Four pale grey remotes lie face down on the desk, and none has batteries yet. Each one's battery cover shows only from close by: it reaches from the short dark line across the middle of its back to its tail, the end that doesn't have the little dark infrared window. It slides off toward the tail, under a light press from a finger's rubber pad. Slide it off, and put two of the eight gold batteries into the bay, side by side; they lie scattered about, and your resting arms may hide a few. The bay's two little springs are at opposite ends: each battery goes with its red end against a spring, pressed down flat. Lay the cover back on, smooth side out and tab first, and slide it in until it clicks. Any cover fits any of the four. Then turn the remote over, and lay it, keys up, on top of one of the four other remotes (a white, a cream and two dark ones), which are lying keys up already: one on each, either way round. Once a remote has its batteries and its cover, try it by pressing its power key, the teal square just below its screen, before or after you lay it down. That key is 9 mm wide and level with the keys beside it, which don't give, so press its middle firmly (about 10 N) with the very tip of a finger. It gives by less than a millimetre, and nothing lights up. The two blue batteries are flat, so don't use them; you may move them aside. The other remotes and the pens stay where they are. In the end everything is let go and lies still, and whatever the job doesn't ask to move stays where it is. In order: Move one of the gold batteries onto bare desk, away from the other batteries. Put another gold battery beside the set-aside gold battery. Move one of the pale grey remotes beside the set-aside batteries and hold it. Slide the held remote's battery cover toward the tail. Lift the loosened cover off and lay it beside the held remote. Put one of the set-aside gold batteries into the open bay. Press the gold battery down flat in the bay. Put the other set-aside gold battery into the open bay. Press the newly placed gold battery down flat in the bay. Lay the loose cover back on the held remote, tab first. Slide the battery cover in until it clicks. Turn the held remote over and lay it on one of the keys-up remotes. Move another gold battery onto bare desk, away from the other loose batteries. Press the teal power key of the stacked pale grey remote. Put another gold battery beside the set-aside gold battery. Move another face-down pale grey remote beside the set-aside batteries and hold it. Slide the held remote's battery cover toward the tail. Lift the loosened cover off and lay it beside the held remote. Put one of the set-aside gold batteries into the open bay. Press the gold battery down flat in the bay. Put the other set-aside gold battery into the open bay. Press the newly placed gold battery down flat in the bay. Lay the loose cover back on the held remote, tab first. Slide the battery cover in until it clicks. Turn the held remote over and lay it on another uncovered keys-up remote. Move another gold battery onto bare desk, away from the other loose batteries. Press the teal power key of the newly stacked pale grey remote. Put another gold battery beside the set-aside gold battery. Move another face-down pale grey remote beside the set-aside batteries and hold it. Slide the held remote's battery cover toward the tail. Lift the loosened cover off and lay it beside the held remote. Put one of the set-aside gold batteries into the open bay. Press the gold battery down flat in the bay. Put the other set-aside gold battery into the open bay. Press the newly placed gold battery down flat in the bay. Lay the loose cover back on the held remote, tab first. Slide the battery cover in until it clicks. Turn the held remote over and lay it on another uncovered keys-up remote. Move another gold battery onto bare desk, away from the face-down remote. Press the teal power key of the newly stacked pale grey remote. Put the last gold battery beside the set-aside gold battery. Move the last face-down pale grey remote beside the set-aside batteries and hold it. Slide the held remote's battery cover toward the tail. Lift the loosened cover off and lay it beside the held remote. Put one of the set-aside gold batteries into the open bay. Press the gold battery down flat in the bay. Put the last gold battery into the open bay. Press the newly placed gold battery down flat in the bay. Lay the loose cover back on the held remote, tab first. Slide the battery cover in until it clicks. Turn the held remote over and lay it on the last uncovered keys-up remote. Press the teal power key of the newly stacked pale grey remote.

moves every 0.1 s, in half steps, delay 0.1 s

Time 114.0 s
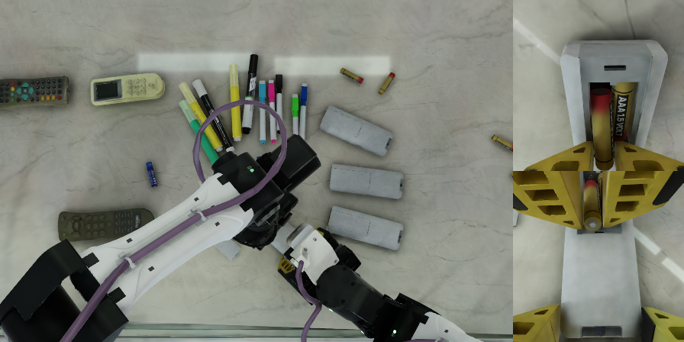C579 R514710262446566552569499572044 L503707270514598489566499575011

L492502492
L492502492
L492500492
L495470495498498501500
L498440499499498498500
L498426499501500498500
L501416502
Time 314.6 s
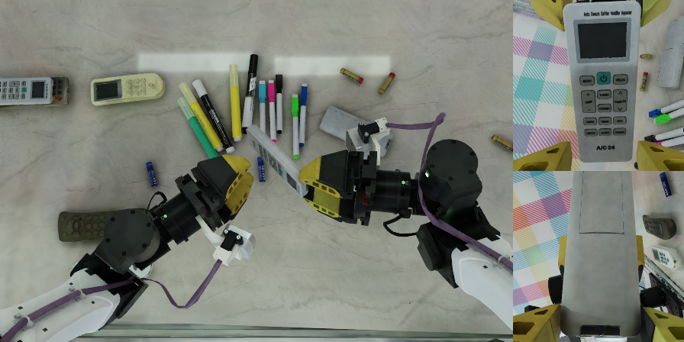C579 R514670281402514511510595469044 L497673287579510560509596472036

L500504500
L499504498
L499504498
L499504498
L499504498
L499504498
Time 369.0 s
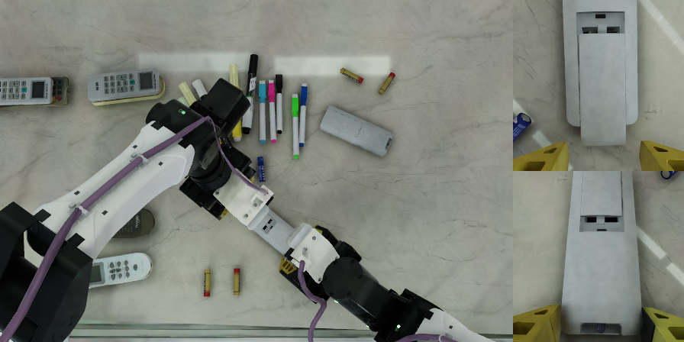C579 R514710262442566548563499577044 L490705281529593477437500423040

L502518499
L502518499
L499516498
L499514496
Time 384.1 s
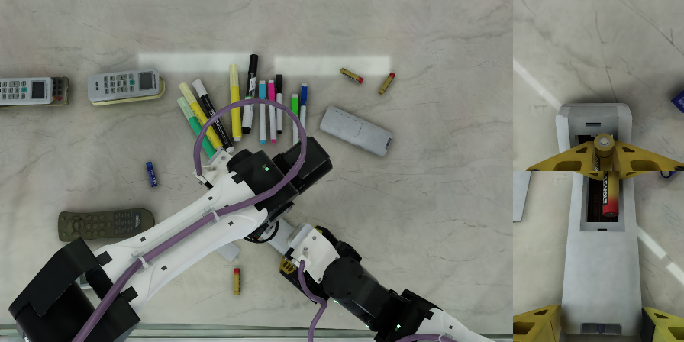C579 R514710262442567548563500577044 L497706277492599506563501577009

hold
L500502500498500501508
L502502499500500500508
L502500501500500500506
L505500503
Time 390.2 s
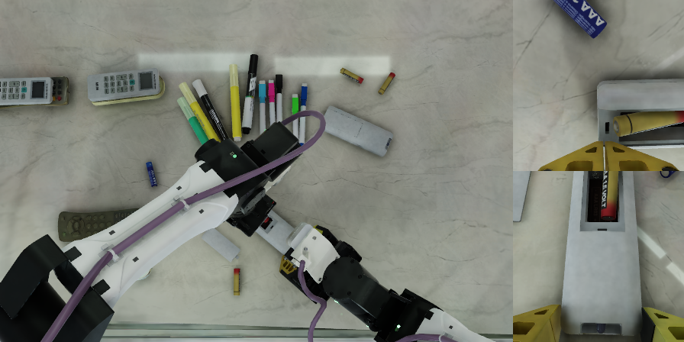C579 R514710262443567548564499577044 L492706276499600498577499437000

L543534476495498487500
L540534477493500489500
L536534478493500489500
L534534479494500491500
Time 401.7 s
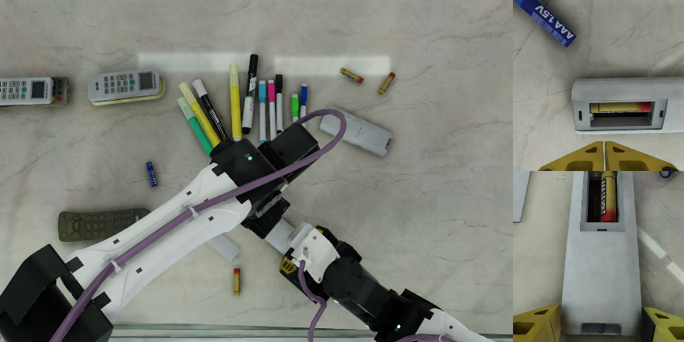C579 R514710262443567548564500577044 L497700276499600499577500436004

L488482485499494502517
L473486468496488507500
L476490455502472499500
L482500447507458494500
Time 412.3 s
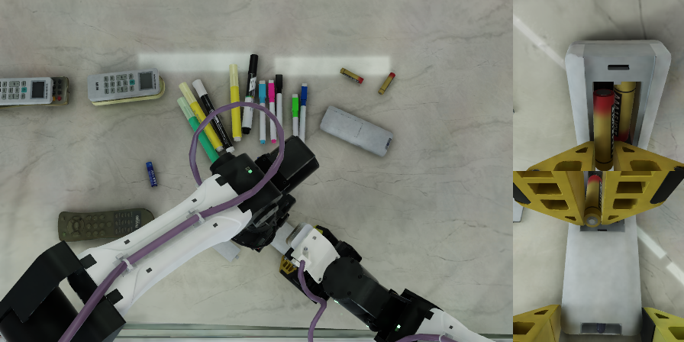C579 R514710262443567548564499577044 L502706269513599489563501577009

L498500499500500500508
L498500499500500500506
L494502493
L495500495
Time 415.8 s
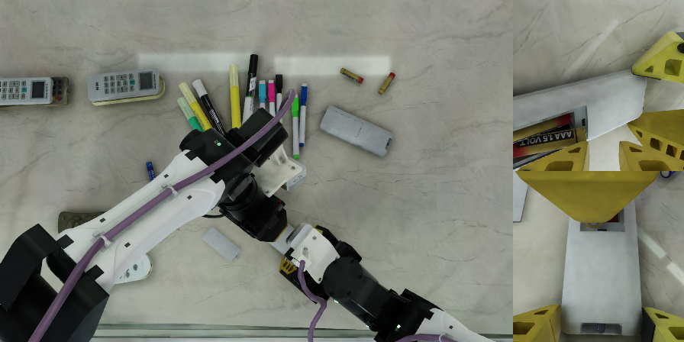C579 R514710262443567548563499577044 L505702268537587468568451445016

L501496498
hold
hold
hold
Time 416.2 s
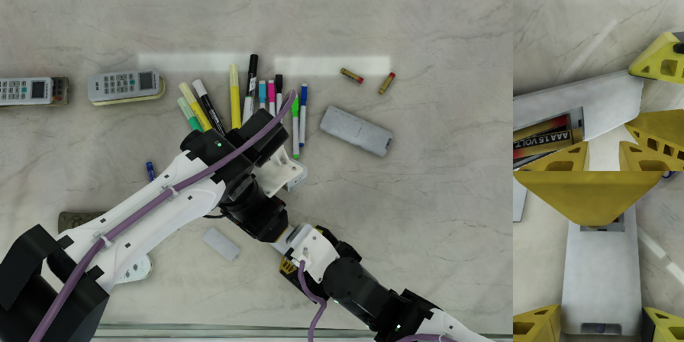C579 R514710262443567548563499577044 L505701268538587468567450446016

L500502500501500502484
L500506500502500501484
L499514498503500503500
L499524498506500507500
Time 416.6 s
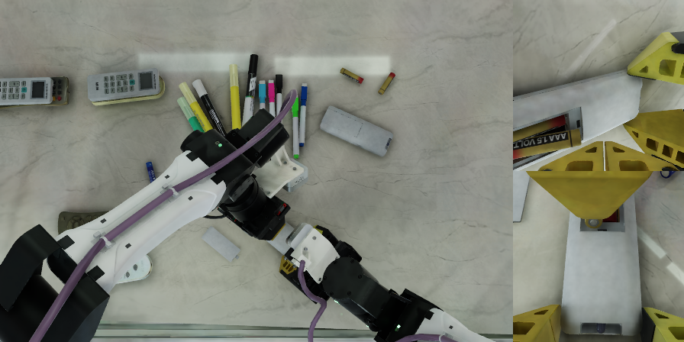C579 R514710262443567548563499577044 L506701267538587468567450445000

L493536498507498511500
L485548498508498516500
L471558499509496520500
L461564502510494524500
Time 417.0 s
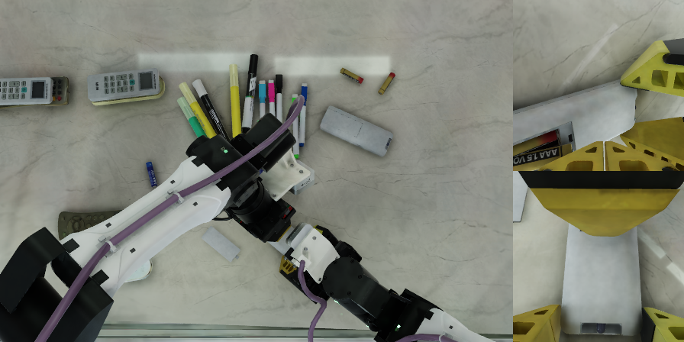C579 R514710262443567548563499577044 L507703267538588470565452442000

L453562508511494526500
L448556516511494528500
L436554523512494530500
L423556530515494533500
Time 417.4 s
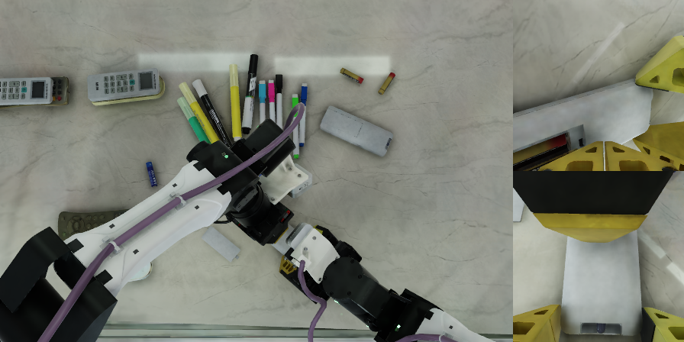C579 R514710262443567548563499577044 L507705267536589472566454441000

L417558532515494535500
L411558538518494537500
L410558536518494537500
L417558530515494535500
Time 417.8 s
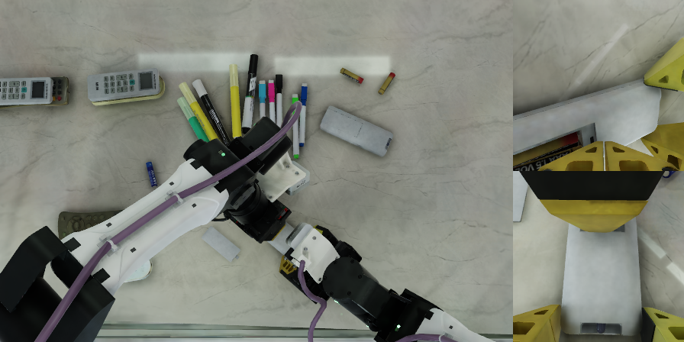C579 R514710262443567548563499577044 L504706269535590474567457440000

L439544518509496529500
L438544516509496529500
L440544516509496529500
L440544516509496529500
L440544516509494529500
L440544516509494529500
L440544516509494529500
L440544516509494529500
L447538512505494526500
L455532510502494522500
L468516502496496517500
L480500495489496513500
L483480496488496511500
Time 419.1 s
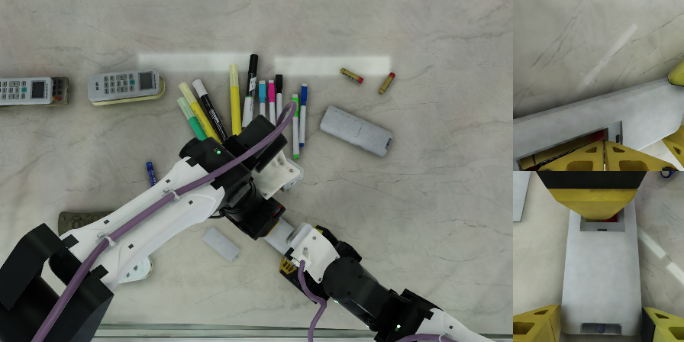C579 R514710262443567548563499577044 L503707270533591476568459439000

L481462497488496511500
L476462496490496509500
L472466497492496508500
L469478493492496508500
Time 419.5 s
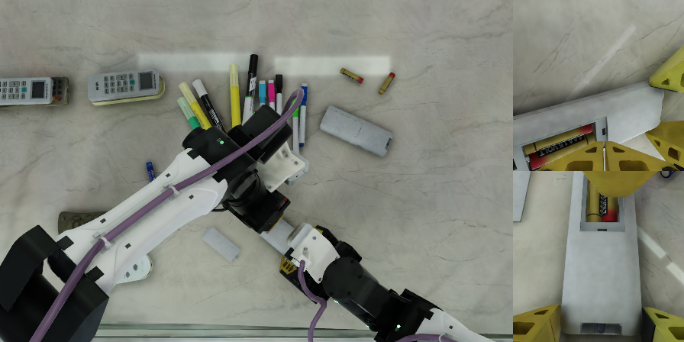C579 R514710262443567548563499577044 L504702272533591475568459439000

L471484493494496508500
L476486494495496505500
L478486495497496505500
L480486495497496505500
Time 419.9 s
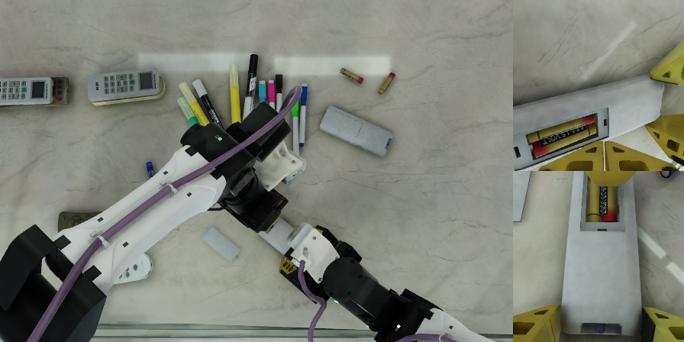C579 R514710262443567548563499577044 L503701272532591474569459440000

L480486495497496505500
L483486496
L487490497
L491496498
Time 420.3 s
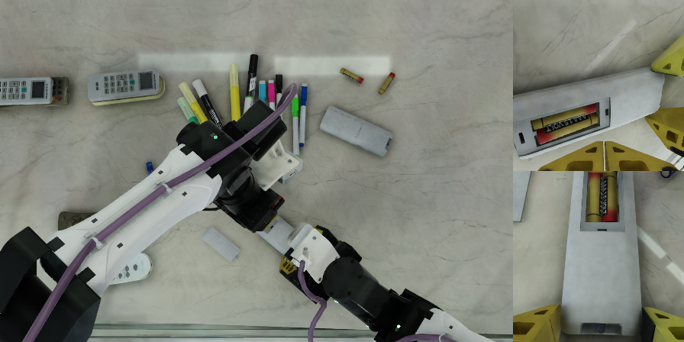C579 R514710262443567548563499577044 L502700272531591474570459441000

L495502497
L496504499
L498504499
L498504501
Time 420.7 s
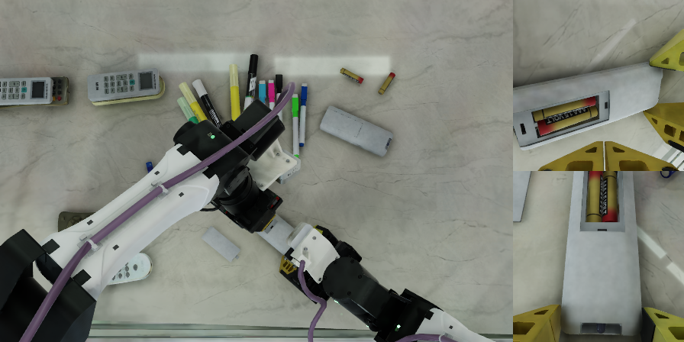C579 R514710262443567548563499577044 L501699271531591474570459442000

L498504501
L498504501
L498504501
L498504501
L498504501
L498504501
L498504501
L498504501
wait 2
L495506503
L492506508
L482514517
L475520523
L477530524
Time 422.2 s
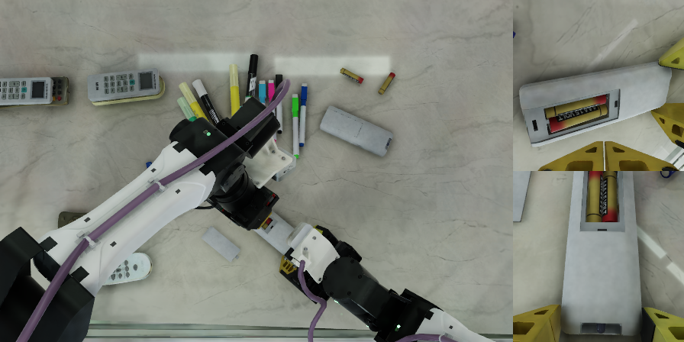C579 R514710262443567548563499577044 L499699272530592474571460443000

L483538523
L493548514501506498500
L500560508501506498500
L503564503501506498500
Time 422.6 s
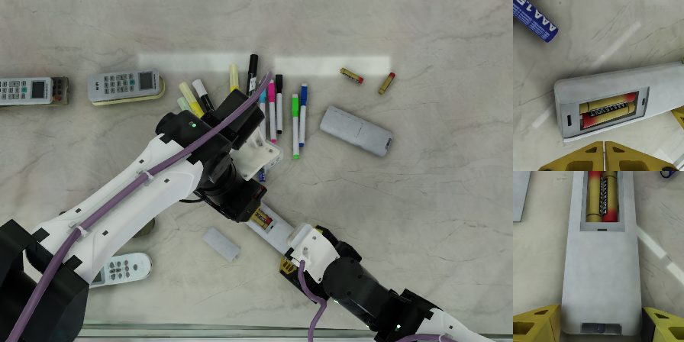C579 R514710262443567548563499577044 L495702275531592474573460445000

L503560505501506498500
L506548509503506497500
L509542510503506495500
L506540509501506498500
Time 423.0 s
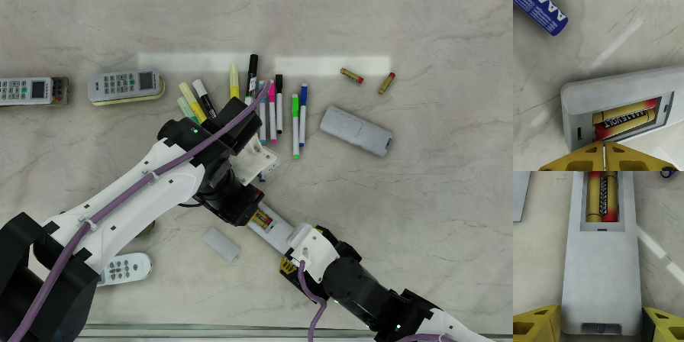C579 R514710262443567548563499577044 L494706274530592473573460445000

L506540509501506498500
L506540509501506498500
L506538509501508498500
L506540509501506498500
L506538509501506498500
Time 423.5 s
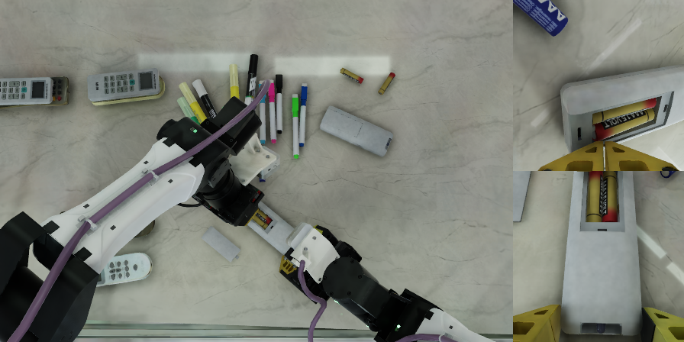C579 R514710262443567548563499577044 L494706274530591473573460445000

L506538509501506498500
L506540509501506498500
L506540509501506498500
L506538509502506499500
L506546509504506499500
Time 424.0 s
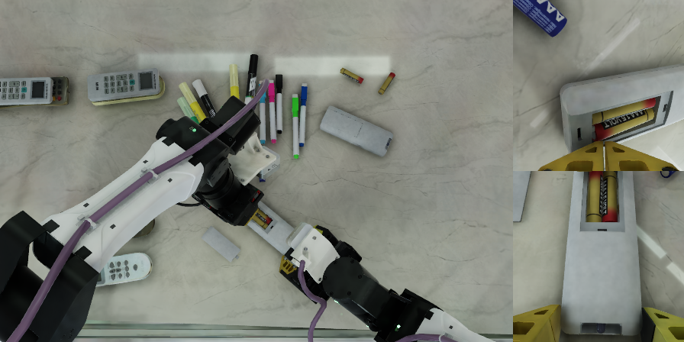C579 R514710262443567548563499577044 L494706274531591473573459445000

L506556507504506499500
L506564507
L506572507504506501500
L504572507505506503500
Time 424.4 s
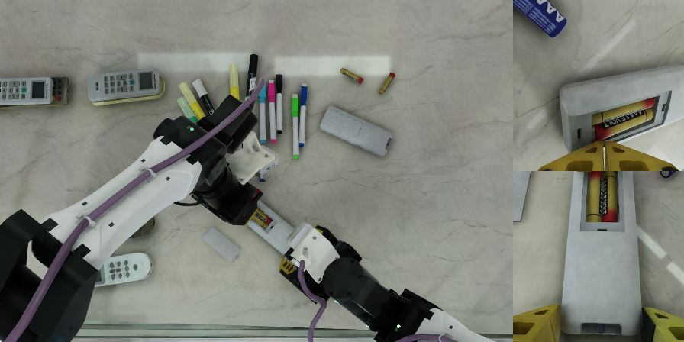C579 R514710262443567548564499577044 L494706274534590472572456446000

L503570510505506505500
L503570510506506507500
L503570510506506507500
L503570510508506506500
L503570510506506507500
L503570510506506507500
L503570510508506506500
L499554502503506510500
L493536496499506513500
L495504497499506513500
L496472499499506513500
L503456510504506509500
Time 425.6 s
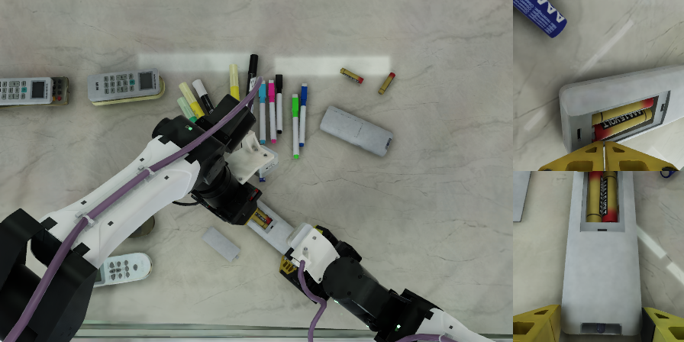C579 R514710262443567548564499577044 L494706274534589471572455446000

L510444514507504502500
L510456506504504499500
L508468498
L505472497
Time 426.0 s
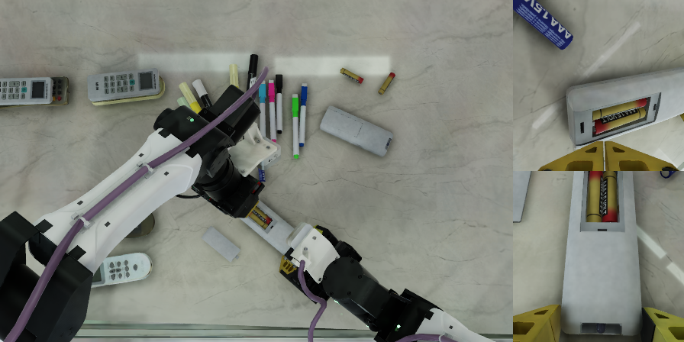C579 R514710262443567548564499577044 L494703277531591474573459445000

L508472498
L508472500
L508472500
L508476500
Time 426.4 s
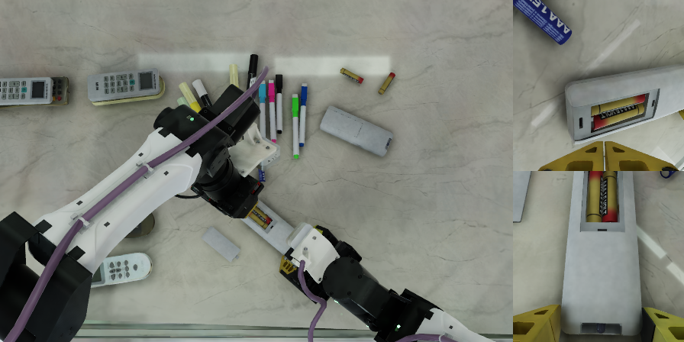C579 R514710262443567548564499577044 L494702277531591473573459445000

L505484497
L503488497
L502492499
L502496501
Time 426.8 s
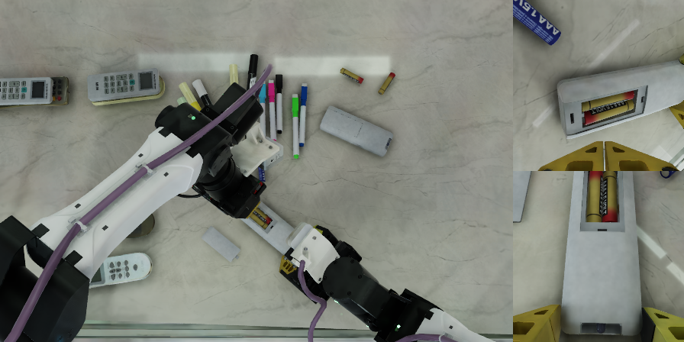C579 R514710262443567548564499577044 L495700276531591473572459444000

L502498501
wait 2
L502504499
L502508499
L504520501502502499500
L504530501
L504542501
L503554503
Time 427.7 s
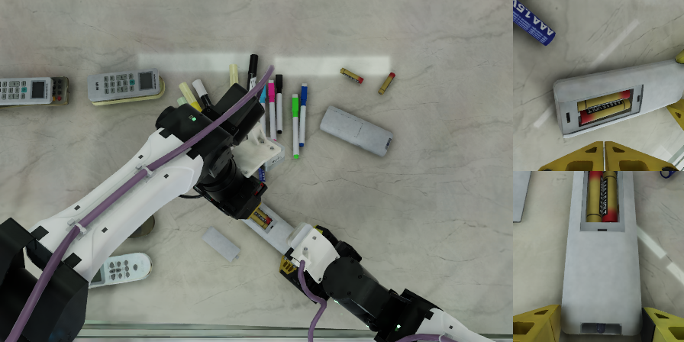C579 R514710262443567548564499577044 L496699276531591474571459443000

L499562498
L497568497
L497570495
L497568497
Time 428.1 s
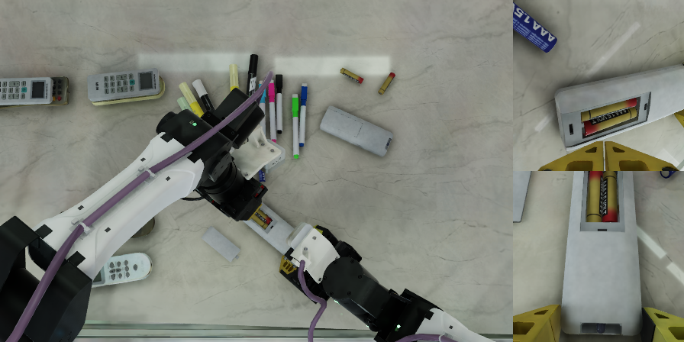C579 R514710262443567548564499577044 L496702276532591475571459442000

L497564497
L497560497
L495556495495500505500
L495552495495500505500
